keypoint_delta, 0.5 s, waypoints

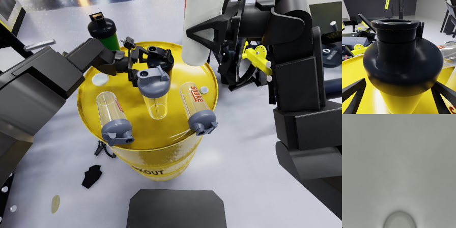R 55 186 342, -92 21 33, 33 0 94, 72. L -64 401 437, 98 20 2, 2 1 -100, 99. Base. Camera 501, -1 86 51, 100 1 0

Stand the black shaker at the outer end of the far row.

R500500500502500504499500496 L527508500501491512501494487 B500500500
